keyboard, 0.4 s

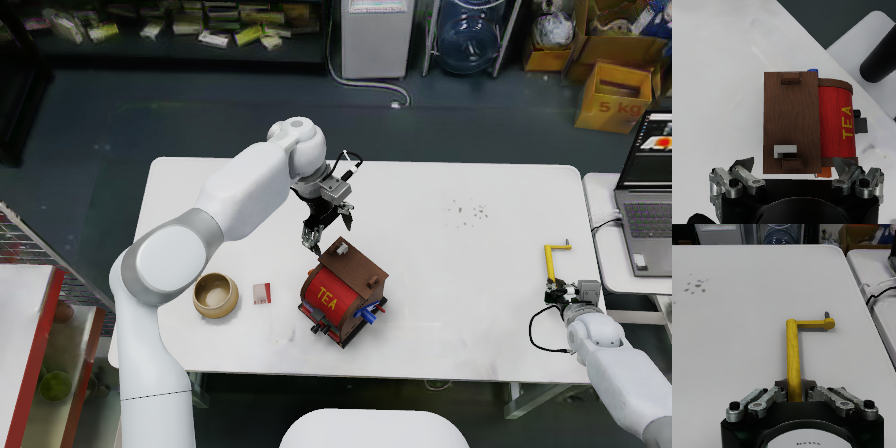R 514 1326 527, 6 71 70, 100 -2 -6, 15. L -23 1110 530, 19 96 -18, -68 -1 -73, 88. Camera 1338, -2 89 46, 100 2 0

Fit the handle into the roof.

R> a2 r53 s1 x15
